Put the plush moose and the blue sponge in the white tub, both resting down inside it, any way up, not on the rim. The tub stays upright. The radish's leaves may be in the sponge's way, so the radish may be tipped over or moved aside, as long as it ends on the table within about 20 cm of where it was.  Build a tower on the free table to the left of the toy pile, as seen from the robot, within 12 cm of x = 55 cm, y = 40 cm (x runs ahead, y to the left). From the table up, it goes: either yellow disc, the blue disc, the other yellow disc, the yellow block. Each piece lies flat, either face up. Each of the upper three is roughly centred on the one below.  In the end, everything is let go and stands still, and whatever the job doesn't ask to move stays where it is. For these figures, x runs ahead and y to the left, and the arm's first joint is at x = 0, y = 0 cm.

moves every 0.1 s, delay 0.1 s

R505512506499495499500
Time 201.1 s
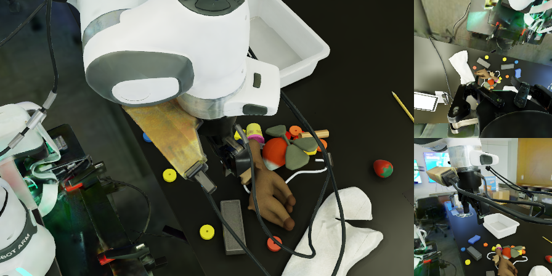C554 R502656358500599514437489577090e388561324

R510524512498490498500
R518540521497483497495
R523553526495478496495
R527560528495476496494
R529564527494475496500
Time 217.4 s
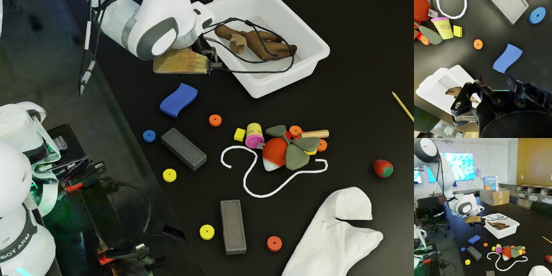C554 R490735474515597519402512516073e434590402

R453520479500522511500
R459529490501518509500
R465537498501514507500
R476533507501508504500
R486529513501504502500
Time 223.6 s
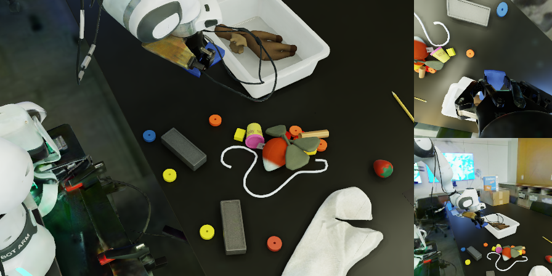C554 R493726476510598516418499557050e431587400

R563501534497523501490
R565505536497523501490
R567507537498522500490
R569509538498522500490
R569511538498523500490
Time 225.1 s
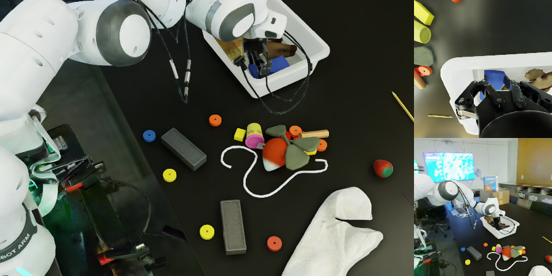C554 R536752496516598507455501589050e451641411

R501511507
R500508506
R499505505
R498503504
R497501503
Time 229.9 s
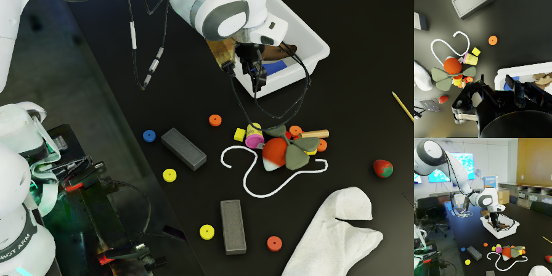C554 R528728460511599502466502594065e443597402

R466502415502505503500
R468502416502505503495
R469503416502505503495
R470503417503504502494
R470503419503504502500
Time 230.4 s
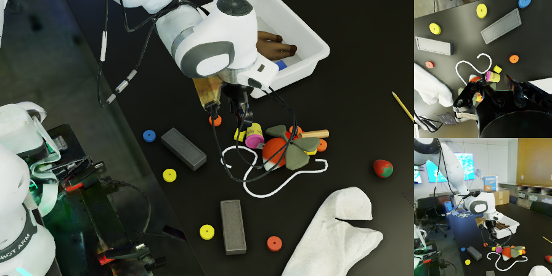C554 R519732431507600499473503596060e442586393

R470503420503505502500
R470503421503505502500
R471503422502505501500
R472503422502505501500
R472504422502505501495
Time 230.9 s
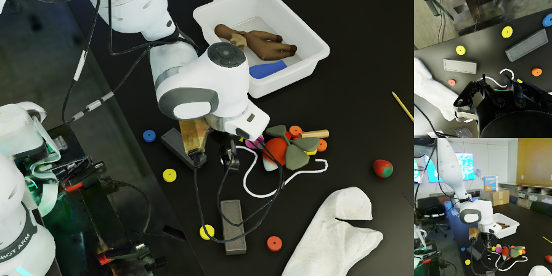C554 R510737402502600499479502598058e446580384

R472505422502505501495
R476513430501504500495
R479521437501504500500
R485533455
R490544468
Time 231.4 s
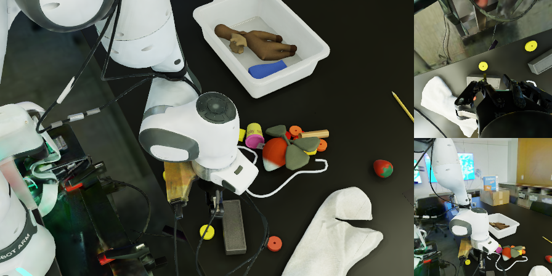C554 R503743378498600501486499599052e455579373

R494540479
R497533486498500498500
R500521490497500498500
R502512491498500497500
R503505491498500497500e506506500
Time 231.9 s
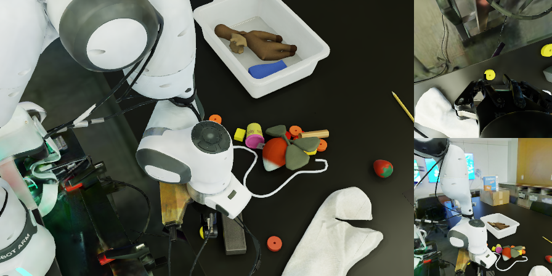C554 R500754374497600502487498599052e466587368

R502502490498500497500
R501501488498500498500
R501501487498500498500
R499501488
R498501490
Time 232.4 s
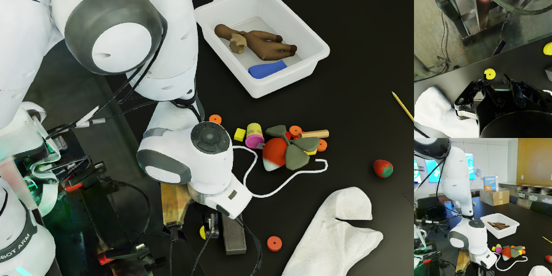C554 R501755374499600501487499599052e467588369

R497500494
R497499498
R498499500
R499498501
R500498502
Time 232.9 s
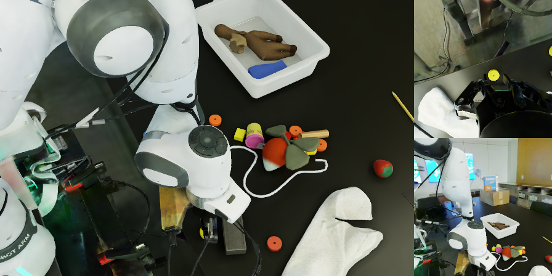C554 R501755372499600500486500599052e468589368

R500498501
R500498501
R500498501
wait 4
R500503500
R500507500
R500510499
R500513498
R500514497
R501513497
R502512497
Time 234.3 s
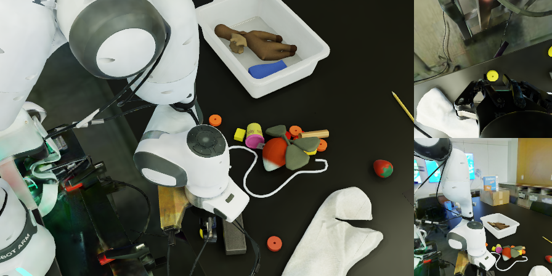C554 R500756372500600500486500599052e468589368

R503510498
R504509499500500500460
R504509499500500500460
R503508499500500500460
R503507500500500500460
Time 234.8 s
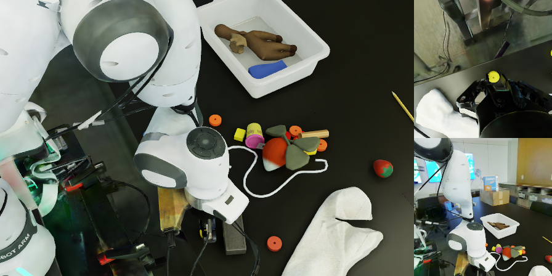C554 R500757372500600500486500599036e469590368

R502505500500500500468
R501505500500500500468
R500505500500500500468
R500505500
R499505500
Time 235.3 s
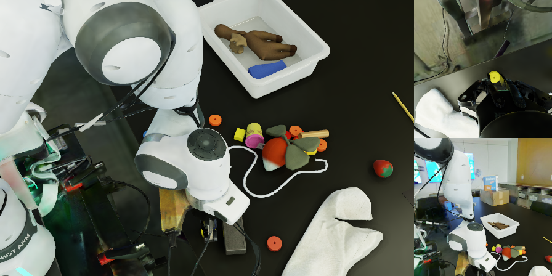C554 R501758372500600500486500599032e469591367

R499505500
R499505500
R499503500
R499501500
R499485500
R499468500
R496453515
R491441532
R483449556
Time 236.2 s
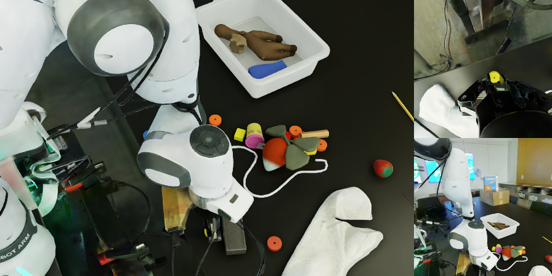C554 R503754372501600499485501599032e466588370

R476462572
R471478577501502503490
R472489574500502503490
R478494571499503503490
R484496570499503503490
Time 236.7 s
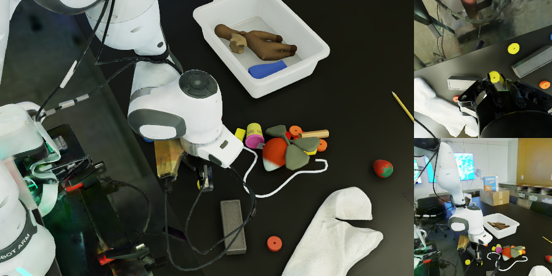C554 R497744399502600501484499599032e448582384

R487499570498503502490
R488501571498503502490
R487502571497503502490
R487503571497502502490
R488503571497502502490
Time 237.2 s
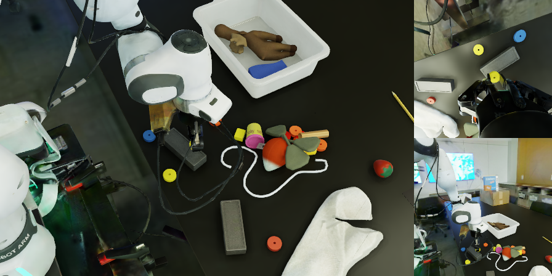C554 R492744428501600503484498599032e438585395

R489502571497502501490
R490502571496503501490
R490502572496503501490
R491506569496503501490
R492510565496502500490
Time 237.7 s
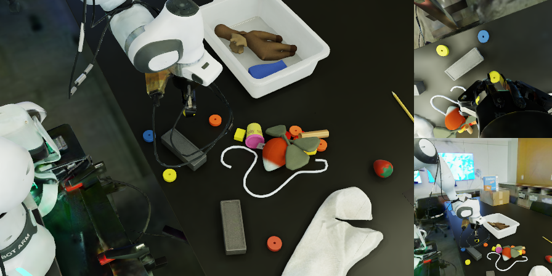C554 R487746457500600503484497599032e432593405

R496522545495502500490
R499532528495502500490
R502529512495503500490
R502522504496503500490
R500510503497503500490
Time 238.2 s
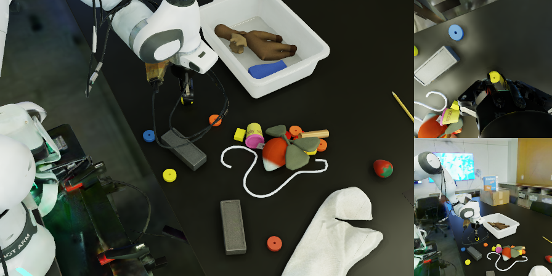C554 R485755471500600502484498599032e430605413

R499501504498503501490
R498497503498503501490
R497497501498503501490
R496497500497503501490
R496497500497503501490
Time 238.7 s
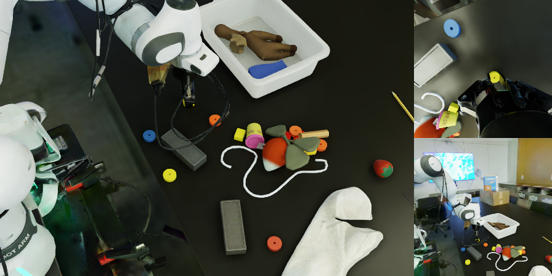C554 R486757472501600502484498599032e430608414

R496497500497503501490
R496497499497502501490
R497497498
R499497498
R500497499
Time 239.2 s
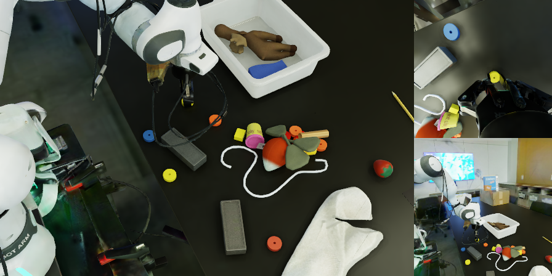C554 R485757472500600500486500599032e430608414

R500497499
R500497499
R500498499
hold
hold
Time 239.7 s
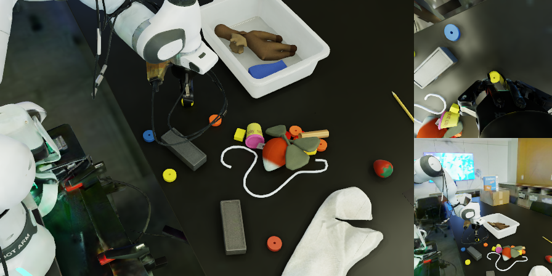C554 R485757472500600499486501599032e430608414

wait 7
R499501499
R499503500
R500504500
R500505501
R500506501
R500506501
R500506501501500500519
R500507502501500500519
R500506502501500500519
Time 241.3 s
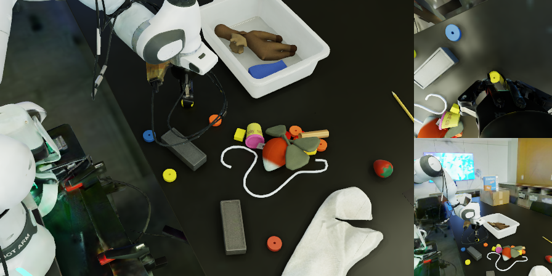C554 R485757471500600499486501599036e430608414

R500505502501500500512
R500504503
R500502503
R500497503
R500492503
R499474501
R497457499
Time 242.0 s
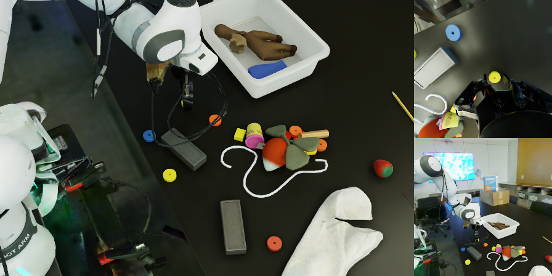C554 R485757471500600499486501599051e429607414

R482454480
R466456462
R451469444
R445480435
R445492433
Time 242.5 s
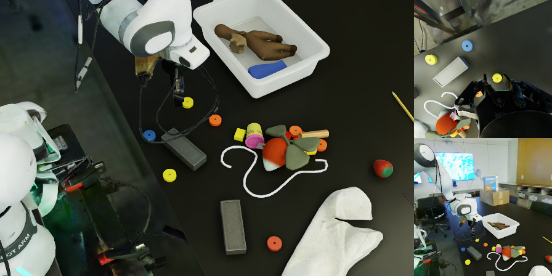C554 R478746463499600498487502599051e425596409

R445499434
R458515450503499499500
R472528466503498499500
R488525484503498499500
R501521495503499499500
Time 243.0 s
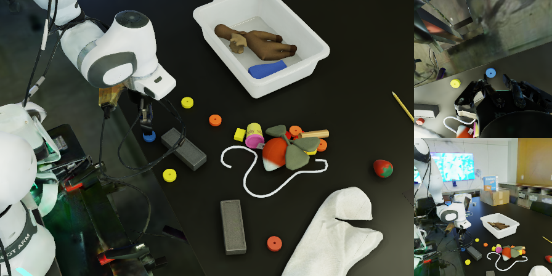C554 R459751442499600497487503599051e422588404

R507514501503499499500
R508509505503499499500
R507505508503499499500
R506504509503499499500
R506504509503499499500
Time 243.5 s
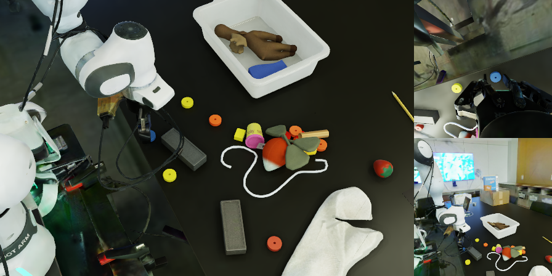C554 R459754440499600497487503599051e424590405

R506504508503499499500
R505504506
R504503503
R502502502
hold
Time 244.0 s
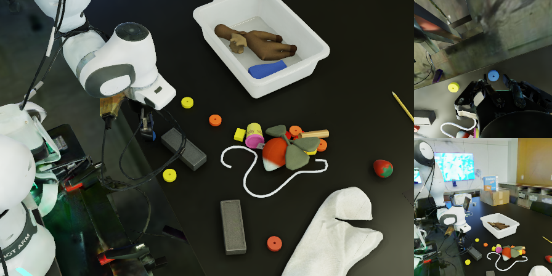C554 R460755442500600499486501599051e425591406

hold
hold
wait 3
R500503499
R500507499
R500510499
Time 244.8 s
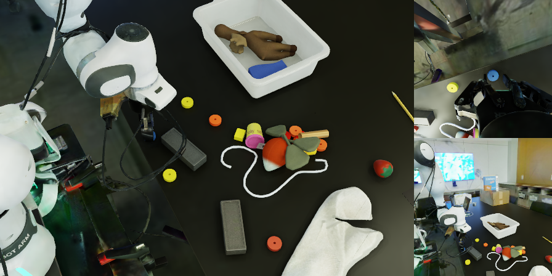C554 R460756442500600500486500599051e426592406

R501512499
R502511500
R502508500
R502505501
R501503501
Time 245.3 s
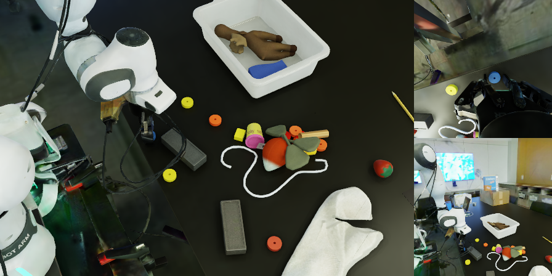C554 R460758442500600499486501599051e427594407

R501502501500500500460
R500501501500500500460
R500501501500500500460
R500501500500500500461
R500501500500500500467
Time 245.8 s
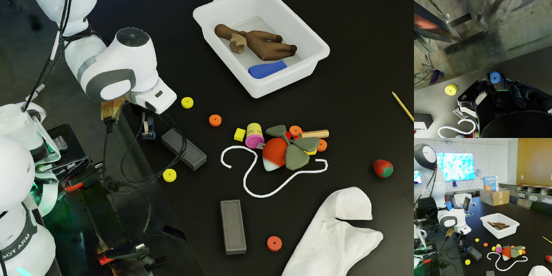C554 R460759442500600500486500599033e427594407

R500501500500500500467
R500501500500500500467
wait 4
R500499500
R500497500
R500483500
R500469500
R508454509
R513443517
R521451529
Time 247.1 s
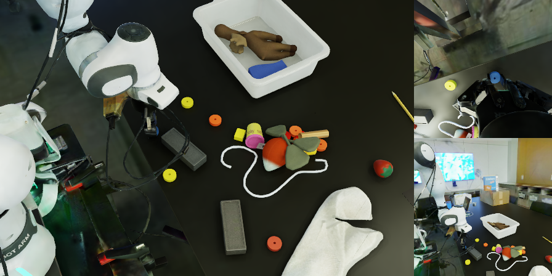C554 R463754444502600501486500599033e426593407

R528465539499501502490
R534481544498502502490
R540493545497502502490
R541504544496502501490
R542511544495502500490
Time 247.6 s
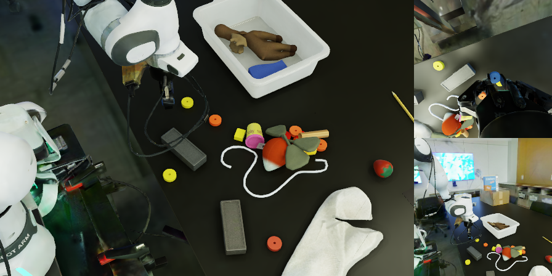C554 R475743461500600504485496599033e424591405

R533523532495502500490
R524531522495502500490
R514529510495502500490
R507522505496502500490
R502511503496502500490
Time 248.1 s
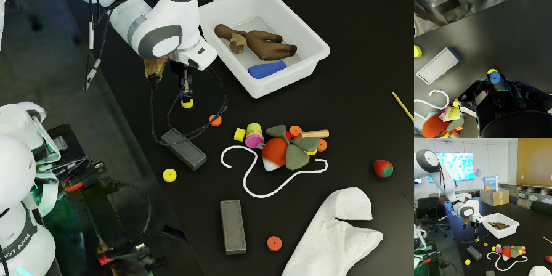C554 R485752471500600502484498599033e429603412

R500502503497502501490
R500496502498502501490
R499494500498502501490
R499494499498502501490
R499494499497502501490
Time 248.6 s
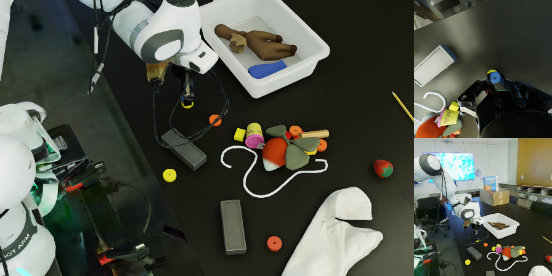C554 R485755472500600502484498599033e429607413

R499494499497502501490
R499494499497502501490
R499494498497502501490
R500495497
R500495497
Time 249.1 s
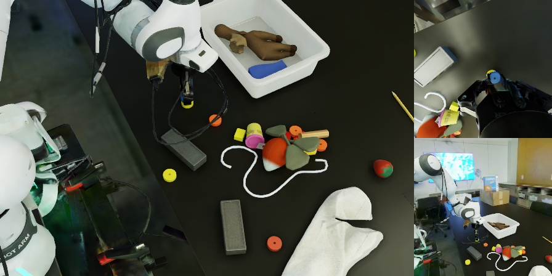C554 R485755472500600500485500599033e430607413

R500496497
R500496498
R499496499
R499497499
R499498499
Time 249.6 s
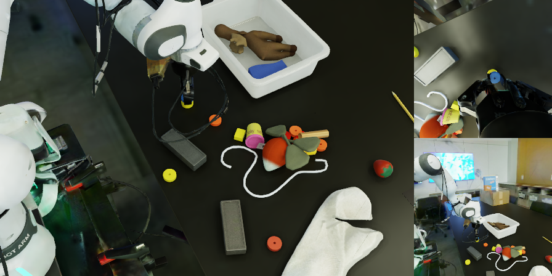C554 R485754472499600499486501599033e430606413

R498500498
R499500498
R499500498
R499500498
hold
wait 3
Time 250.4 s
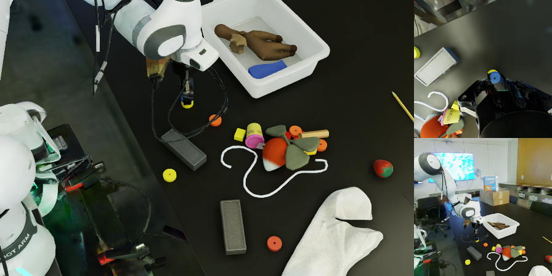C554 R485754472499600499486501599033e430606413

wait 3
R500503500
R500505499
R500506500
R500507500
R500507502
R500507502
R501507503501500499519
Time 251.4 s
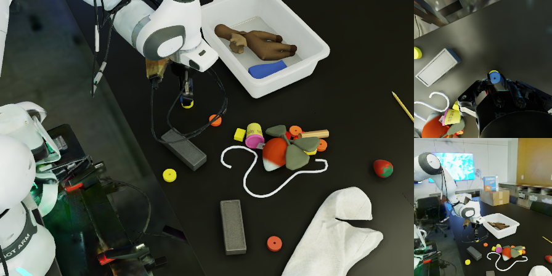C554 R485754471499600498486502599033e429606413

R501508503501500499519
R501507503502500499519
R501506504502500499513
R501505504
R501503504
